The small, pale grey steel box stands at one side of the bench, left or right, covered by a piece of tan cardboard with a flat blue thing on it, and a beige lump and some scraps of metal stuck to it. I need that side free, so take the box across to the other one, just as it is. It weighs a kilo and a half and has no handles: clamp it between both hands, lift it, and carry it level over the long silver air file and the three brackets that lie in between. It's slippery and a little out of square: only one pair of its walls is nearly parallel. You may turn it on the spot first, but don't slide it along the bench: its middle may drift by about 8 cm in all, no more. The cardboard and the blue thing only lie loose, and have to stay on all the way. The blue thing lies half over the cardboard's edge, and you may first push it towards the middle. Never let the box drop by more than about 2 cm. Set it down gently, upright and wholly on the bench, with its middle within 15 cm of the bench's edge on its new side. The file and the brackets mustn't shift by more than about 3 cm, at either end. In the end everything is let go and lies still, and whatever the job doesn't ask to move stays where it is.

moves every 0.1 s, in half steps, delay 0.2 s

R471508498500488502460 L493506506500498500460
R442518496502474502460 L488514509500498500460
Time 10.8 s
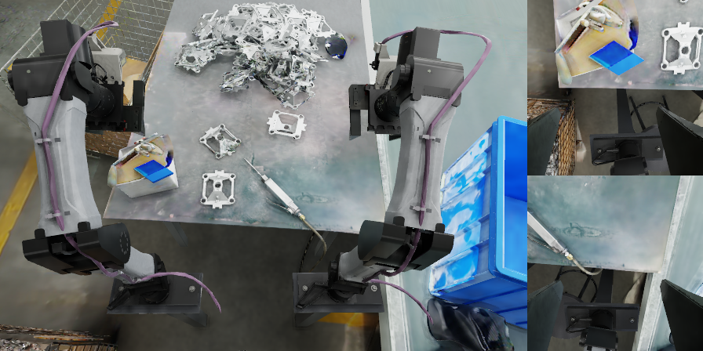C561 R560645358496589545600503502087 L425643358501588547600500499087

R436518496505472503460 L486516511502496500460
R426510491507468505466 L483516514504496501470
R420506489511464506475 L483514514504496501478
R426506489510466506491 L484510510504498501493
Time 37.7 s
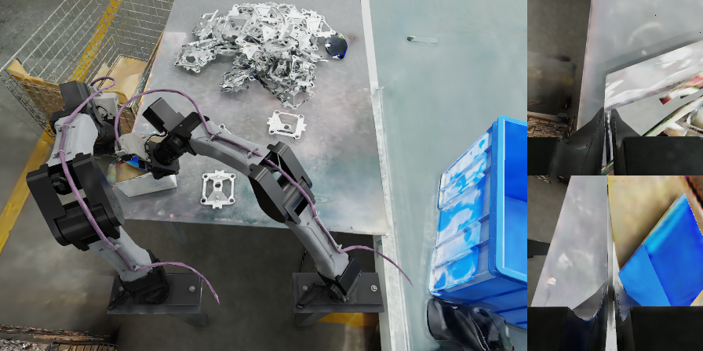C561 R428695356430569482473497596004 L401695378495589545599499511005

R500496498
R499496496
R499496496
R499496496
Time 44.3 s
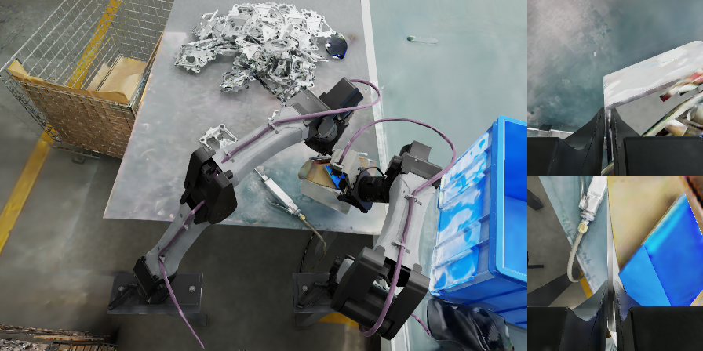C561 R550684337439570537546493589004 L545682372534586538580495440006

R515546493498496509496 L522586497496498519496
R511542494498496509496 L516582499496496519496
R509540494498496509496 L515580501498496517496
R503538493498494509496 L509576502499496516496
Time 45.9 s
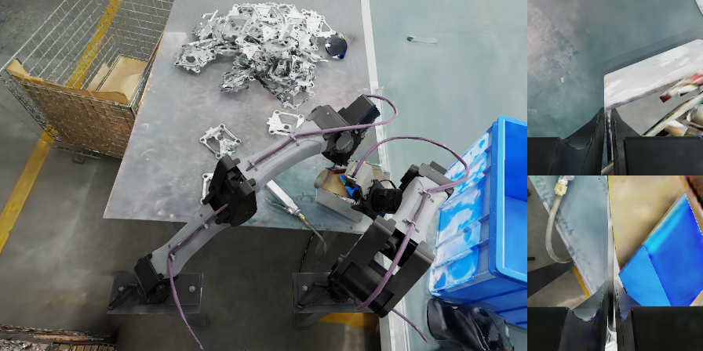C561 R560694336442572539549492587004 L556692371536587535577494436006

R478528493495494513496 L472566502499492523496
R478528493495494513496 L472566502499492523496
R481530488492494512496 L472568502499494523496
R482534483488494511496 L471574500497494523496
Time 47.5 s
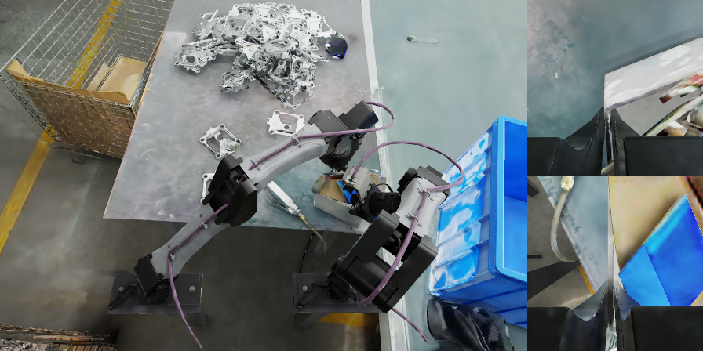C561 R559698334441572536548496588004 L555697369533589532577495437006

R490514490493496506496 L477548509501496516496
R490514490493496506496 L479546509499496515496
R490514490493498506496 L479546507499496515496
R490514490493498506496 L479546509497498513496
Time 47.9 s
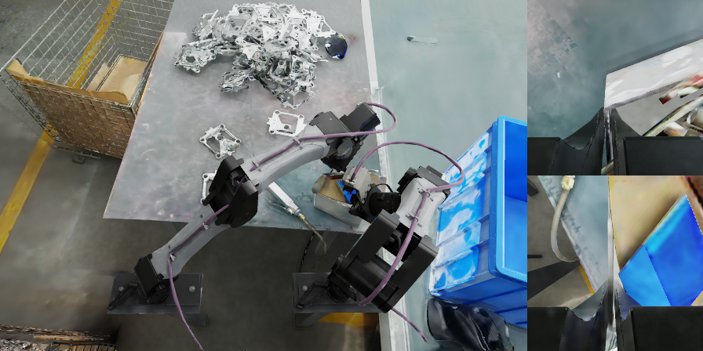C561 R559698334441572536548496588004 L555697369531588535578497437005

R490514490493496506496 L479546509497498513496
R490514490493498506496 L479544509497498513496
R490514490493498504496 L479544509497498513496
R490514490493498504496 L479544509497498513496
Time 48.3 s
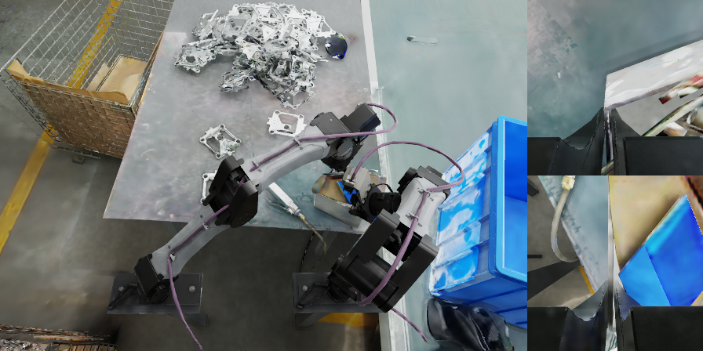C561 R559698334440572536547496588004 L555697369531588535578497437005

R490514490493498504496 L479544509497498513496
R490514490493498504496 L479544509497498513496
R490514490493498504496 L479544509497498513496
R490514490493498504496 L479544509497498513496
R500500500500500500496 L500500500500500500496
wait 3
R498500498500500500514 L497502503500500500514
R497500497500500500509 L495502503500500500509
R499498494498502500506 L492498502498500500506
R503492497 L497496495
R509486496498506500500 L494488493
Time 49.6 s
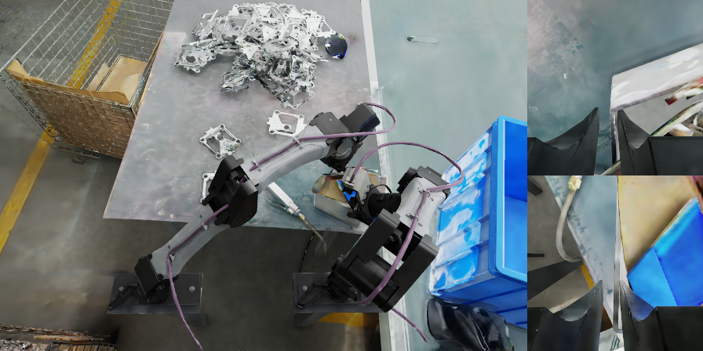C561 R558698334439572534545496589013 L554697370530588537578500437015

R511480494498508498500 L492480490
R515470493496508501500 L489470486
R520464489496510499500 L486460483
R524460489496510499500 L483448479
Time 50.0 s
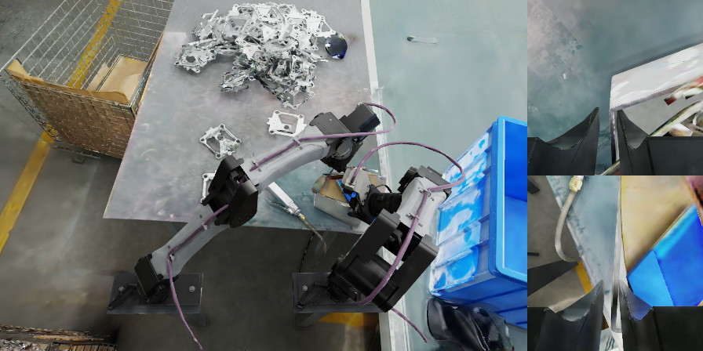C561 R558696333438571534542493590013 L554697370530588537578500437015

R526460488493510497500 L480434476
R530460487493510497500 L478422472
R535462492494508493500 L475410471497498495500
R534478495496508493500 L482414475498498492500
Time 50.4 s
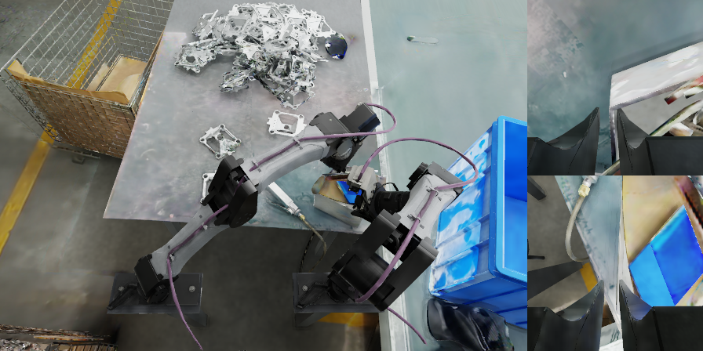C561 R559689331436569534544496590013 L553697369529589536578500437015

R528492496494506493500 L490418484502500489500
R521500495492506493500 L495422489503500487500
R520500496492506493500 L495422487501500487500
R520498496494506493500 L495424487501500487500
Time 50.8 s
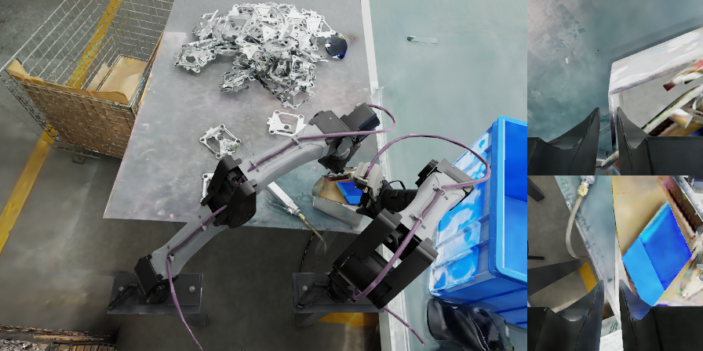C561 R560687331437569536544495589013 L551696367527590534578501437015

R520498496494506493500 L495424489501500487500
R518500496493506495500 L500430492503498487500
R511500495493506497500 L505448497503498487500
R505502497496504499500 L516472490497502488500
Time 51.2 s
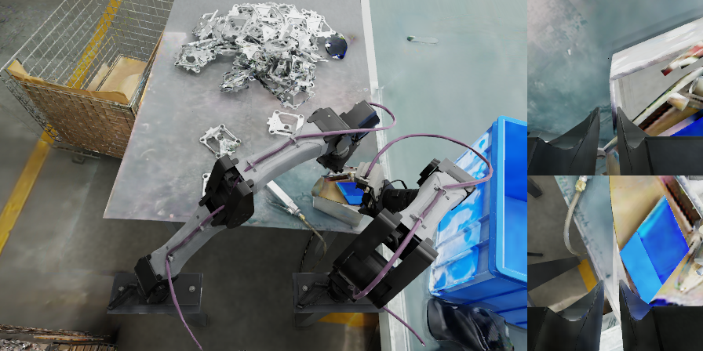C561 R562686331439571535545494589013 L548690367526590536578503438014

L523496483494504491500
L522510481492504493500
L517518482491504498500
L512518487492502500500
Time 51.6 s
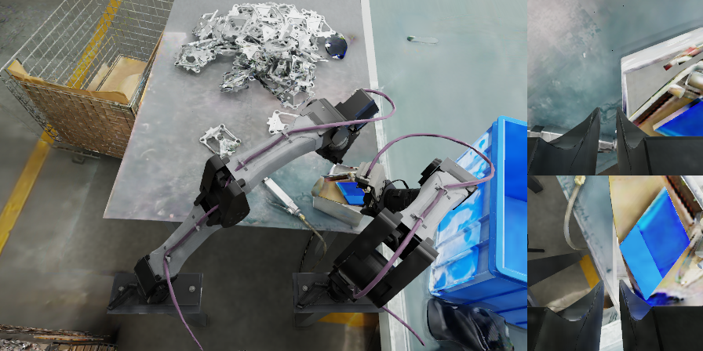C561 R563686331440572535546495589013 L548684368529588539579501438014

L508518490
L507520494
L503528495
L503524497
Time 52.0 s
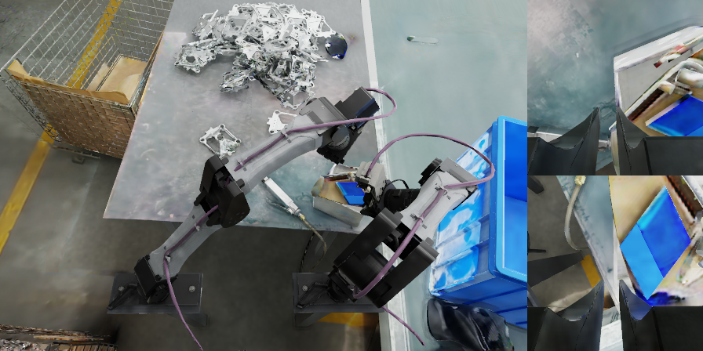C561 R563686331440572535546496589013 L549683367532587537578498438014

L501518496
L502506498
hold
hold
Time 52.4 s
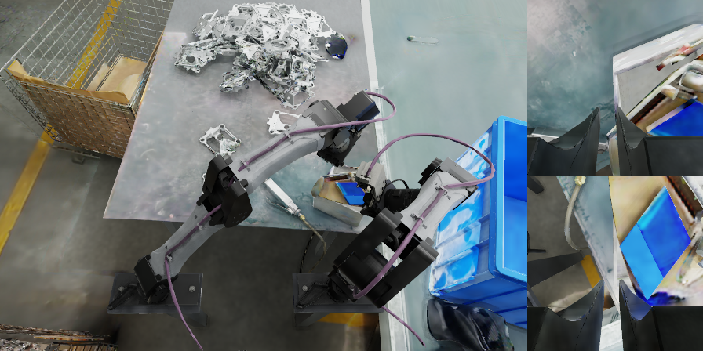C561 R563686331440572535546496589013 L550686367530589535578498438014

hold
hold
hold
R506472509491510496540 L473476488502498500540
R512446518484520491540 L447452473500498502540
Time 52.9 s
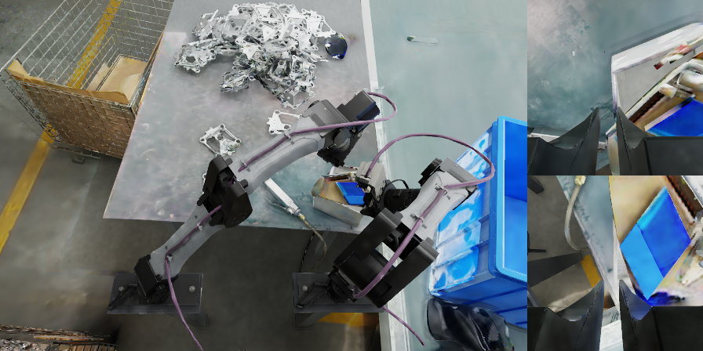C561 R563686331440572535546496589013 L550686367530589535578498438014

R520428524479530488540 L422428460500496502540
R514430519473538489534 L417392459507496496535
R513442512474540493526 L418390463509496494526
R510454506476540495509 L426414469507496496509
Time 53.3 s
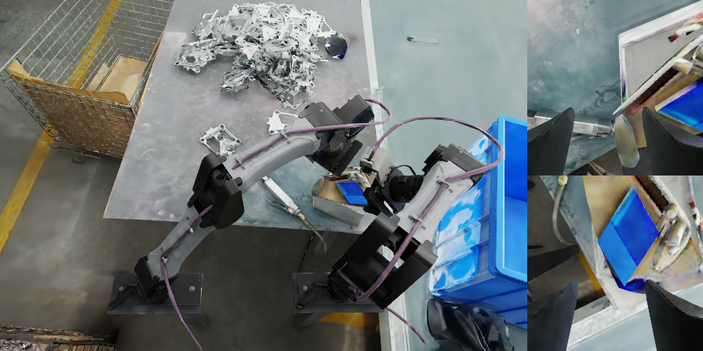C561 R567676336449578538555496583077 L542682361526591533579500438078

R507466503479534496500 L433444474504496499500
R504478499483524498500 L449472482
R504484499487520499500 L452476486503494503500
R504488501489518498500 L452474488502494502500
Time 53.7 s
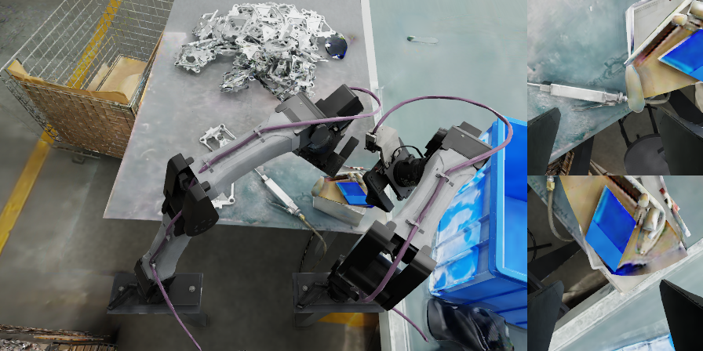C561 R568670338458582539569500573086 L534672357528589535579499438087

R503486503491516498500 L452470488504494501500
R503488505493514497500 L457466489504496499500
R503490505495512497500 L459468490504496499500
R503490505495510497500 L461472492
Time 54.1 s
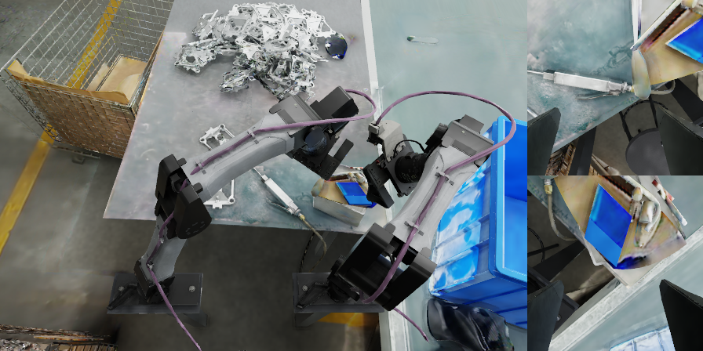C561 R569668338462583540575503566086 L530670355527590535579500439087

R504488507495508495500 L459476492
R506488507497508495500 L459476492
R506492507497506497500 L464476494504496499500
R503496505497504497500 L468478495504496499500
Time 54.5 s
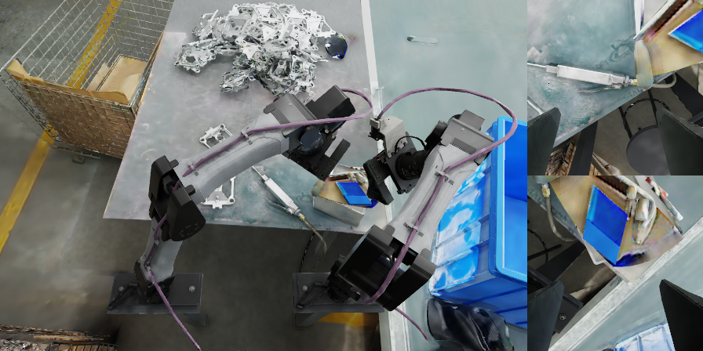C561 R569666339464584540578503563086 L528669353526590535579500439087

R503498503 L471482498
R501498504 L473484500
R501498504 L473484500
R501498504 L473484500
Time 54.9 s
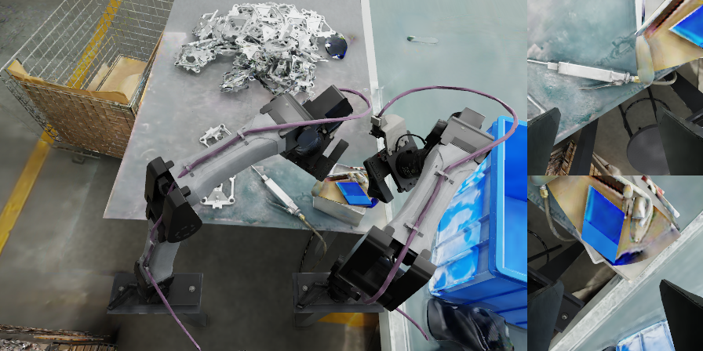C561 R570666339466585541579503561086 L527669353526590535579500439087

R503498503 L480484500
L488488501
L493496504
L495504503
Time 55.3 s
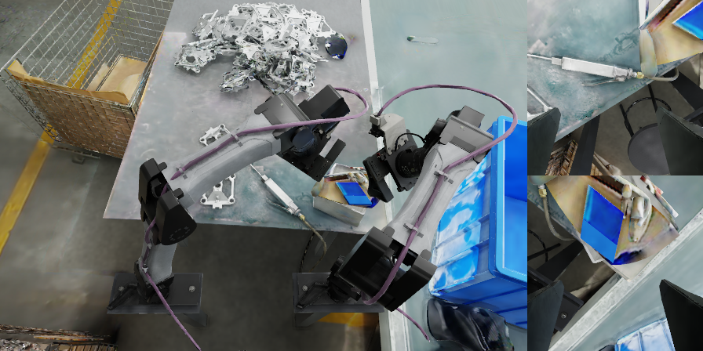C561 R570665339467585540579502561086 L525666352527589537580501440087

L497506503
L500504500
hold
hold
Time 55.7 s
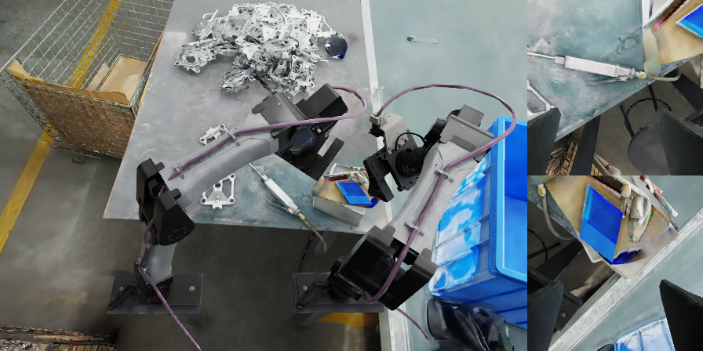C561 R570666339466585540579502561086 L524666352526589537580501440087

hold
hold
hold
hold
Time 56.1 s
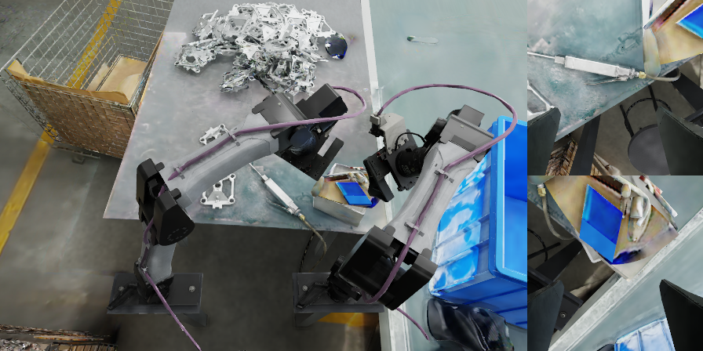C561 R570666339466585540579502561086 L524666352526589537580501440087

hold
hold
hold
hold
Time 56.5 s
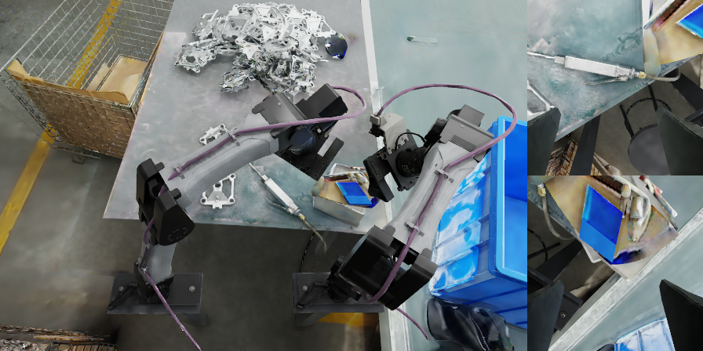C561 R570666339466585540579502561086 L524666352526589537580501440087

hold
hold
hold
hold
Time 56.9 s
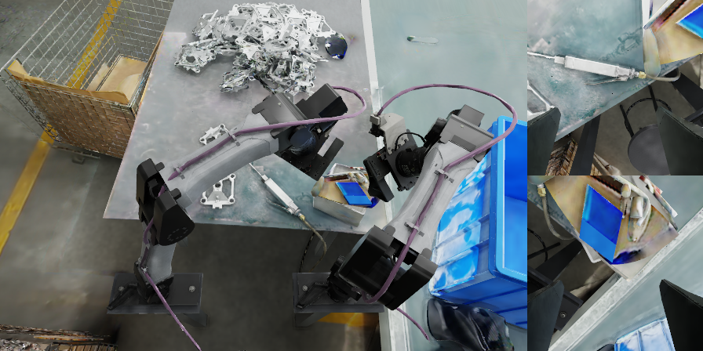C561 R570666339466585540579502561086 L524666352526589537580501440087

done
